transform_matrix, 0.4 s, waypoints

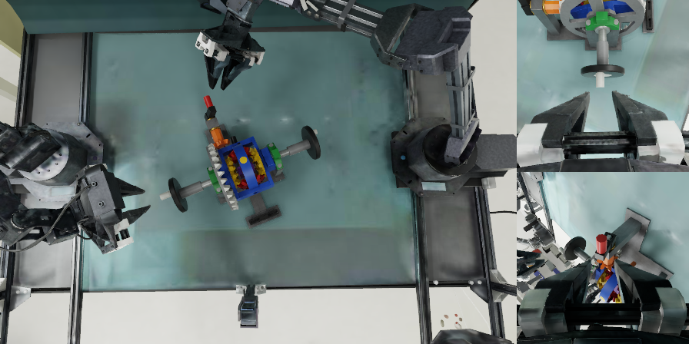R 148 61 157, -63 42 -65, 25 -68 -69, 30. L -114 211 186, 23 -53 -81, -93 -38 -2, 27. Camera -161 -10 797, 16 -2 -99, -2 -100 2
right matrix: 0.736 0.247 -0.631 0.148 0.594 -0.683 0.425 0.061 -0.326 -0.687 -0.649 0.157; gripper: 0.030
left matrix: 0.295 -0.926 0.234 -0.114 -0.759 -0.376 -0.532 0.211 0.581 -0.021 -0.814 0.186; gripper: 0.027

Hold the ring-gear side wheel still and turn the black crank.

right matrix: 0.739 0.248 -0.627 0.158 0.592 -0.682 0.429 0.041 -0.321 -0.688 -0.651 0.189; gripper: 0.031
left matrix: 0.296 -0.929 0.223 -0.116 -0.757 -0.370 -0.539 0.215 0.583 -0.010 -0.812 0.200; gripper: 0.029
